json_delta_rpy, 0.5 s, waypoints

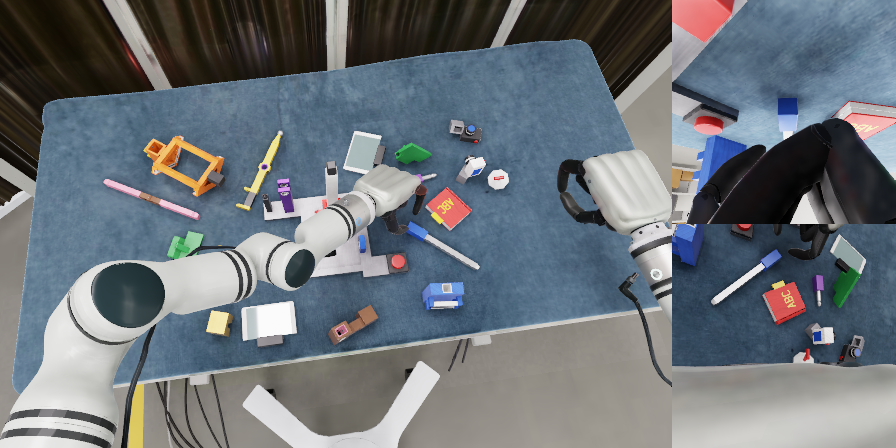R 370 -360 177, 31 47 -83, 92 9 39, 0, tips -13 101 97, -33 107 129, -30 86 77, -42 86 60, -61 81 54. L 405 -160 49, -44 -51 -74, 74 -67 2, 29, tips 10 93 112, 33 118 141, 31 83 84, 45 84 67, 61 81 58. Camera 147 10 760, 35 -5 -93, -14 -99 0

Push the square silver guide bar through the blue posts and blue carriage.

{"right": {"thumb": {"thumb_x": -0.1, "thumb_y": 0.0, "thumb_z": 0.3}, "index": {"index_x": 0.1, "index_y": -0.5, "index_z": -0.3}}, "left": {"position": {"x": 4.3, "y": -1.8, "z": -2.5}, "rotation": {"roll": 0.1, "pitch": 0.9, "yaw": 0.9}, "grip": 0.27, "thumb": {"thumb_x": -0.1, "thumb_y": 0.1, "thumb_z": -0.3}, "index": {"index_x": -0.1, "index_y": -0.6, "index_z": -0.2}}}
